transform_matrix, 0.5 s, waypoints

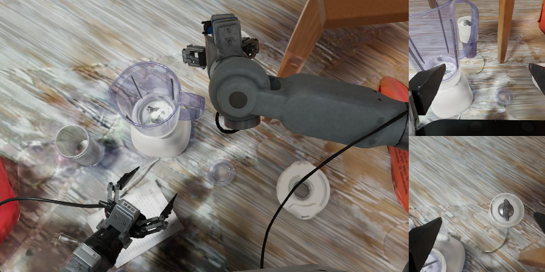R 526 -34 333, 58 3 -82, 5 -100 -1, 101. L 255 112 317, 69 -59 -41, -65 -76 0, 91. Camera 140 31 1333, 19 -2 -98, -10 -99 0
right matrix: 0.815 0.046 0.578 0.526 0.032 -0.999 0.034 -0.034 0.579 -0.010 -0.816 0.333; gripper: 0.101
left matrix: 0.313 -0.649 0.694 0.255 -0.267 -0.761 -0.591 0.112 0.911 0.000 -0.412 0.317; gripper: 0.091

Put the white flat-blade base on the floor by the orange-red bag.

right matrix: 0.788 -0.076 0.611 0.556 -0.062 -0.997 -0.045 -0.069 0.612 -0.002 -0.791 0.247
left matrix: 0.275 -0.701 0.658 0.255 -0.265 -0.713 -0.649 0.067 0.924 0.004 -0.382 0.298; gripper: 0.090
